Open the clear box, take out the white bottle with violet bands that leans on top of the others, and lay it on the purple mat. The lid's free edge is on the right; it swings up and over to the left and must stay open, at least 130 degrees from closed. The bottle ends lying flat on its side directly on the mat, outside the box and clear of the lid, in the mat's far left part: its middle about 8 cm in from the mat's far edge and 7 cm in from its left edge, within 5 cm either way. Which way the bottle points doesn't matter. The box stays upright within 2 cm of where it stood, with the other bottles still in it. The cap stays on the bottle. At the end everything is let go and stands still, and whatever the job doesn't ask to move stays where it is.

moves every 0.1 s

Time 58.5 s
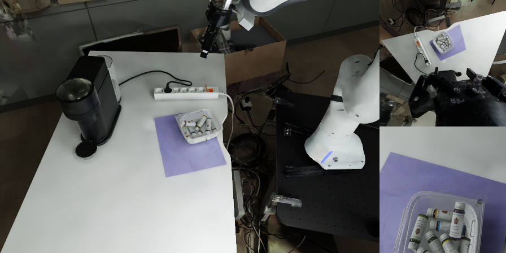C550 R509643451476597505475498403088e640570415

R495514503497497500500
R490528505493494499500
R490528505493494500500
R485535507491492500490
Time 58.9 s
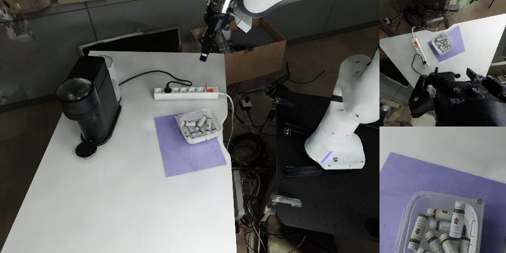C550 R509649452478597499478494403087e637570416

R482538507490491500490
R480542506489489500493
R483532505492491501500
R481532507492491501494
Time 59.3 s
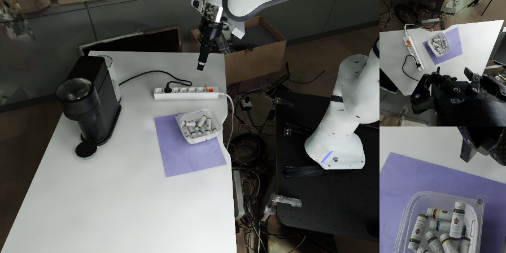C550 R506661454480597488486485402078e628569420

R478532506491491501494
R476536507489490501500
R479528508492492501500
R478531509492491500495
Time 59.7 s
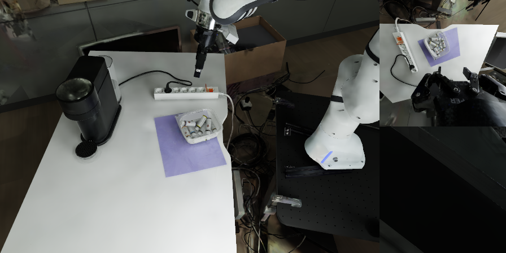C550 R503671456481596478493476403071e618570423

R477533509491490500495
R476537508489489500500
R480528507491491500500
R480531509491491500494
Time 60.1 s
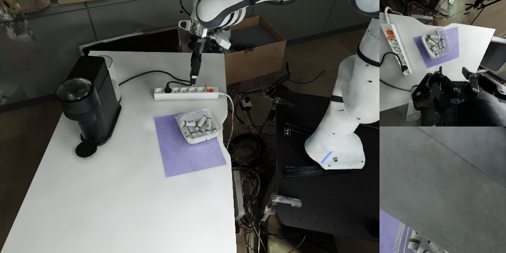C550 R498682458484593468501468405066e606573426

R479532509490490500494
R479536511488489500500
R482528511490492500500
R480532512490491499495
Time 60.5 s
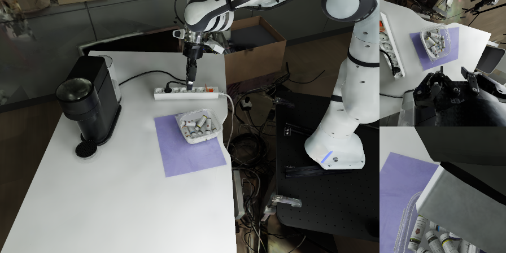C550 R495692460488590459508459409060e594579430

R479534510489491500495
R477537510488489500500
R480529508490492500500
R479532510490491500494
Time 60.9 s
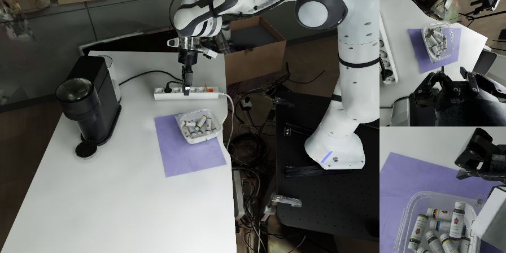C550 R492703462493586450514451414055e582587435

R477534509489491501494
R475537510487489501495
R479529509490492501500
R478533510490492501500
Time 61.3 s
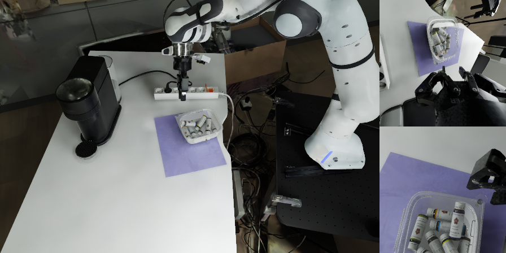C550 R488713464498582442521444420049e573598442

R478532509490493501500
R478529508490493501500
R479527508491493501500
R483519507493495502500
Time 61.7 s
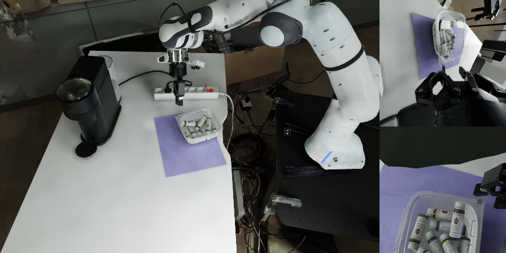C550 R485722466503577437525438425049e567609448

R484515506495497502500
R486511505496498502500
R487508504497499502500
R489506503497499502500
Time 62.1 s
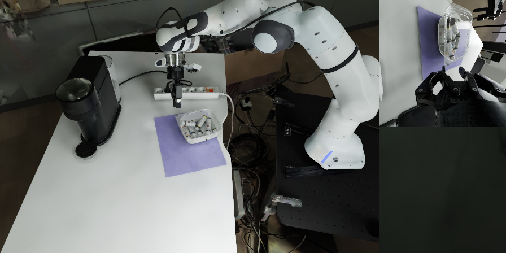C550 R482727468504576436526437427049e564616450

R490506502497499502500
R491506502497499502500
R491506502497499502500
R492506502497500502500
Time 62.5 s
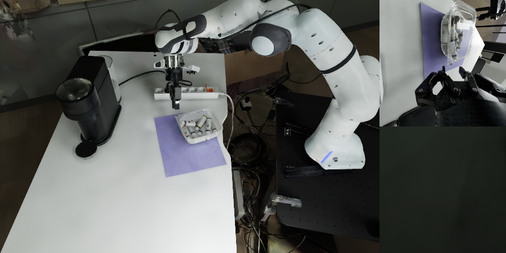C550 R481730468504576436526437427049e563619451

R493503502497500502500
R494500501497500502500
R494498501498500502500
R495496500498500502500
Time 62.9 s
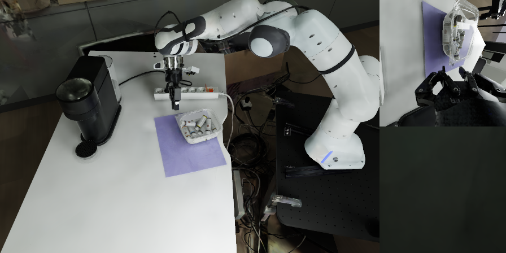C550 R481731469503576435526437427049e562620452

R495496500498500502500
R496497500
R498498500
hold
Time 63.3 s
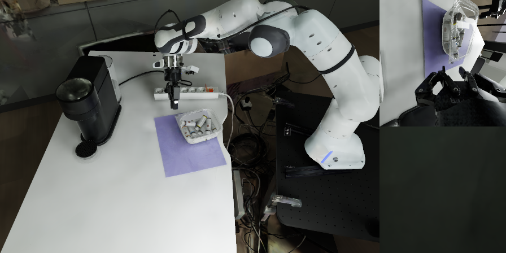C550 R479730469502575434527436428049e563621452

hold
hold
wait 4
R501504496
R501509492
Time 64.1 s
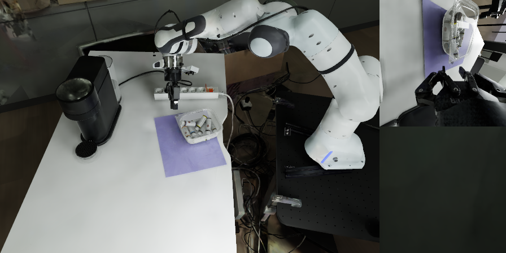C550 R479731468502575434527436428049e562621452

R502511488
R504512486
R506510485
R506508485
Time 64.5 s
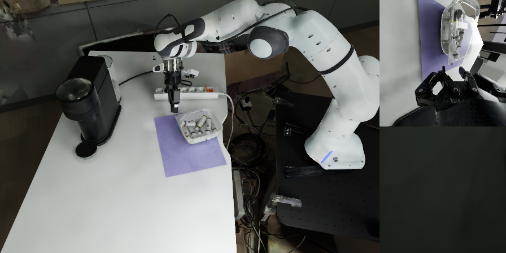C550 R480733465503574432528434430049e562622452

R507504485
R508500485
R509495486
R510492488
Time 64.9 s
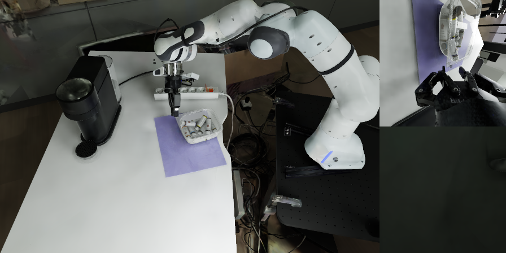C550 R480735461504574432528434430049e562621450

R510488490
R509485492
R509480492
R510475491
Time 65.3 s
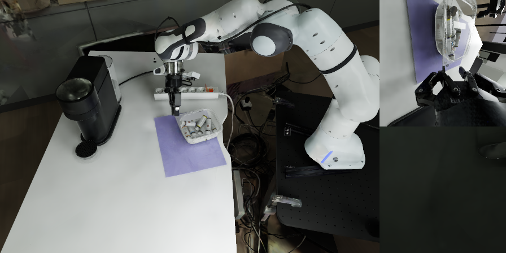C550 R481731460503574432528434430049e563617449

R511469489
R513465487
R515460481502500499492
R518458477502501499492
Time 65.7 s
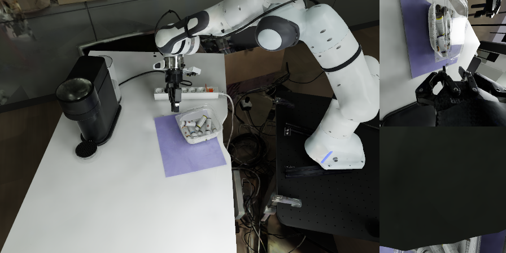C550 R481722458502574433530435430044e566610447

R521459471505501499491
R524462467508501499500
R526467465514501501500
R527472465521501502500
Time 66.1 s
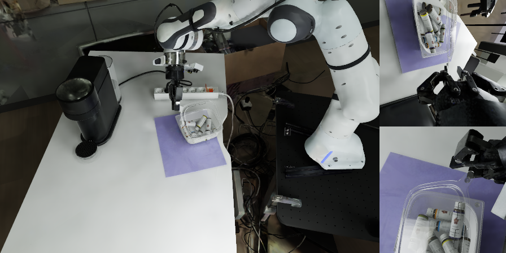C550 R482712450501577436532439427038e571600440

R530476466526500503500
R532478466529500504500
R534480467530501505500
R535482468530501505500
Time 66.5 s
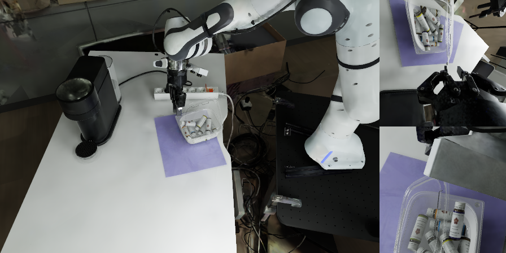C550 R485707440498591458535461415038e581586428

R535485469530501506500
R534488470530501506500
R533491470529502507500
R531493469529502508500
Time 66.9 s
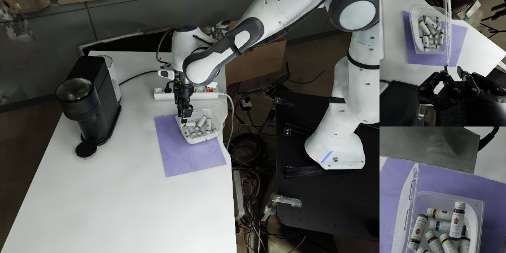C550 R490705430494599486537489408038e592578419

R529495469528502508500
R528497468527501509500
R525500468526501510506
R523502469525501510506
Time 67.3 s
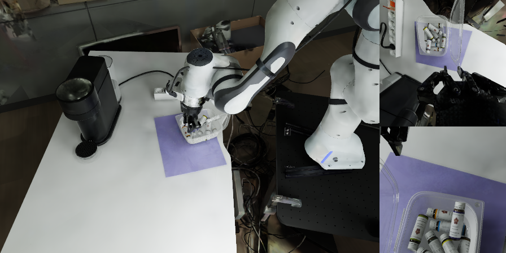C550 R496706421489598516537519409042e599575414

R521506469525502510515
R519509469524502510510
R518514472525502510520
R515520474525502509512
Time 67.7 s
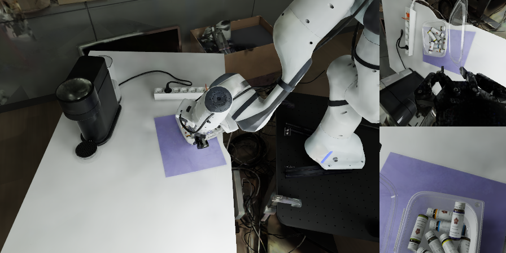C550 R500709413482589541533545417061e599576409

R513527475524502508522
R510533475522502507513
R505538476515501505516
R501542477509500504507
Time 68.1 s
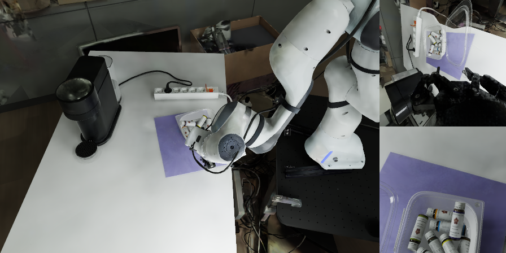C550 R505719406479579558529561427081e592580401

R499545481505500503500
R499546485503499503500
R499545488502499503500
R499545488
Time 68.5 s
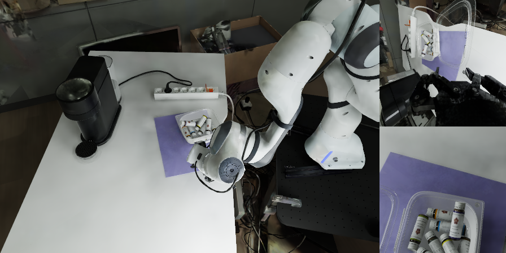C550 R506732403479576561528565429083e583587395

R498541489
R497538490499498502500
R498531490498498502500
R498526488498498502500
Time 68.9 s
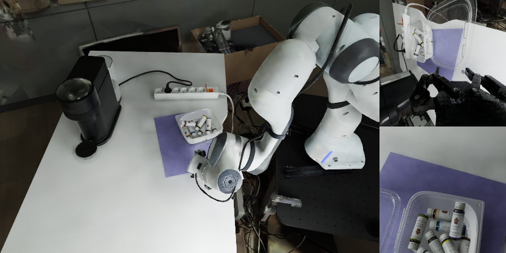C550 R506743402480576562528565429083e577594391

R500517484498498502500
R502510480499497502500
R505503476499497503500
R508498473499498503500
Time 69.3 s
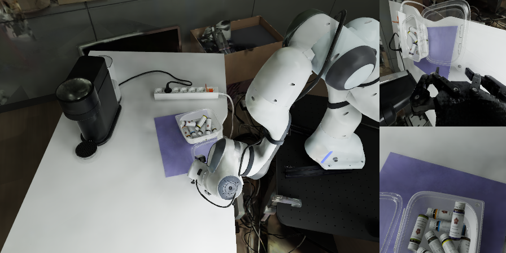C550 R506746398479576561528564429083e575596389

R509488476
R509480479
R510467487
R511457492
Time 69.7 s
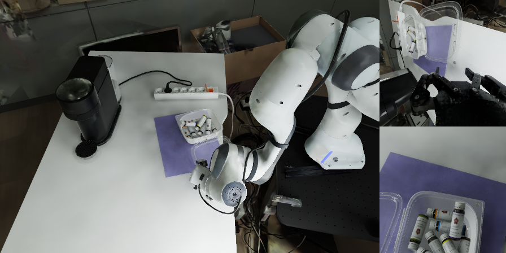C550 R506743392477576561527565429083e578595388

R510449510493499500494
R511446526486497498494
R510456541483497497489
R509467550480497497494
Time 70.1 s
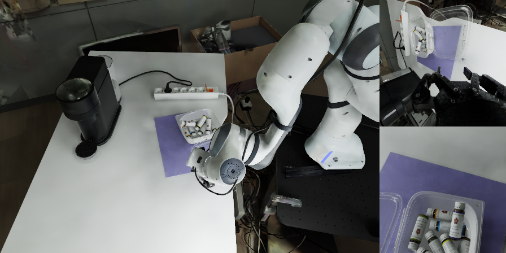C550 R504731399477581554527558423072e584587396

R509478550480497498495
R512487533485496498500
R511491528486496498493
R508493525485495499493
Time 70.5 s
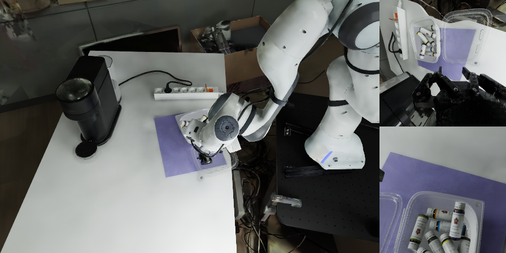C550 R503728413478588541528546416065e587582407

R505492530483496499500
R506492525486496499500
R504492528486496500494
R503492528485496500494
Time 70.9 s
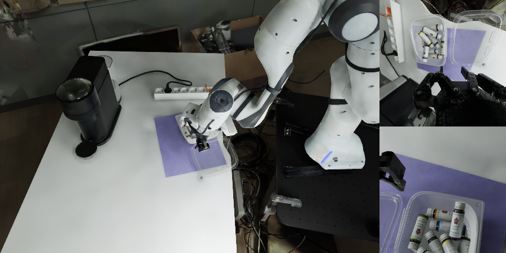C550 R501728425479593529530534411059e587581414

R502493531484496500500
R503493523487496500500
R501496525487496501494
R499499525486496501494
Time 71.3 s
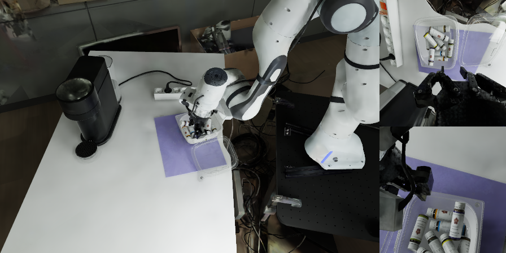C550 R500727436481597516531522407053e588581422

R496502529484496501495
R496502524488496501500
R492504526489496502494
R490505523490496502494
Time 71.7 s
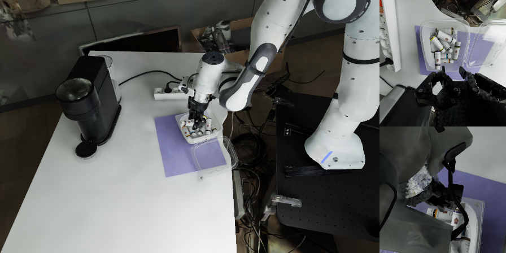C550 R499728446481598503532509406047e588582433

R489506520490496501494
R490506519491497500500
R492505513493497500500
R493504509496497500500
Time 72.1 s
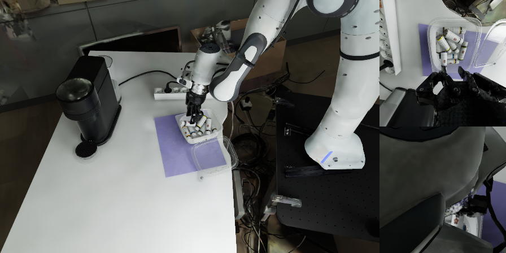C550 R497730453481598495533501406044e588585441

R494503506498497500500
R495501504
R496500504
R497500505
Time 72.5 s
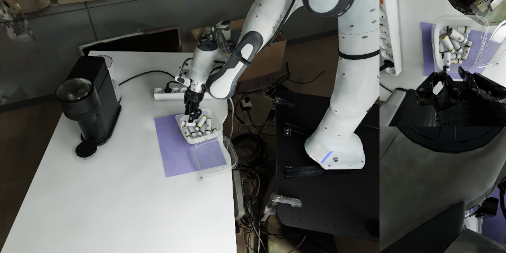C550 R495730456481598494534500406044e587587444

R498500506
R498501506
R499501504
hold
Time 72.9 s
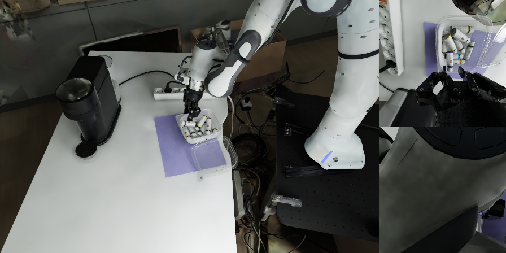C550 R494731458480598493534500406044e587588445

hold
R501499498
R501498498
R501498498
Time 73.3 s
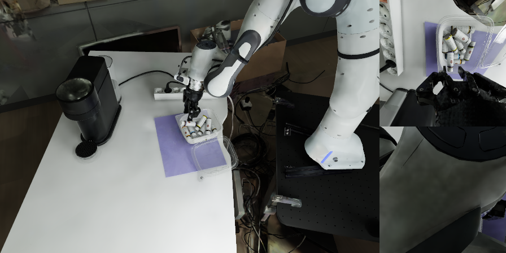C550 R494731458481598493535500406044e587588446

R501498498
R501498498
R501498499
R501498499
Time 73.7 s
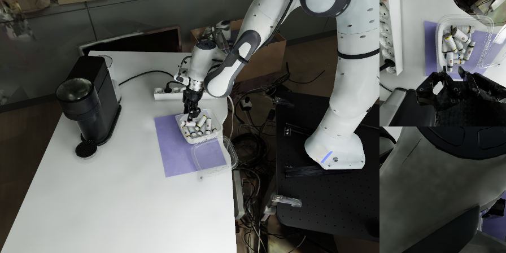C550 R494731458481598493535500406044e586588446

R501498500
R501498500
R501498500
R501498500
R502508501
R503517501500499500500
R504526501
R504534502500498500500
R501535502
R498533501
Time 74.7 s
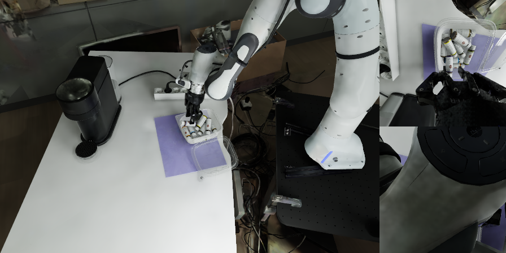C550 R497737458483598491536498407044e584590448

R495527501501498502500
R493522502502498503500
R492517503502499503500
R492515503502499503500
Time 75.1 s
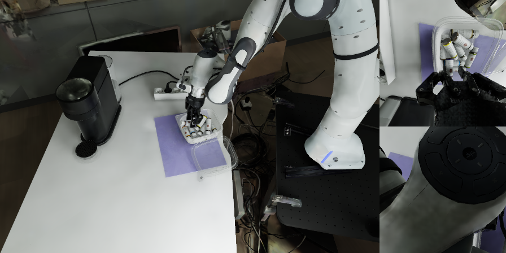C550 R497741457482598491536498407044e582593449

R493513503502499502500
R493511503
R493510503502499502500
R493510503
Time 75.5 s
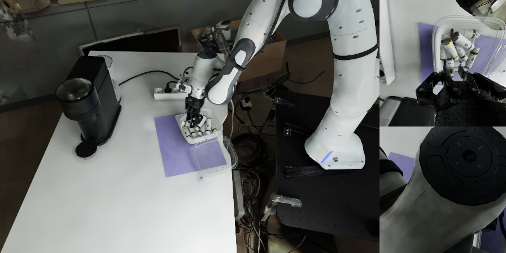C550 R497742458482598491536498407044e582594449

R494510502
R495509501
R496507500501500501460
R497504500500501501460
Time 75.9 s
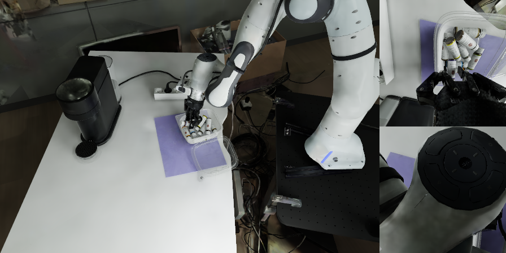C550 R496745458481598492538500408036e580595450

R500500500500501500460
R502498501500501500468
R505495501500501500477
R506494501500501500477
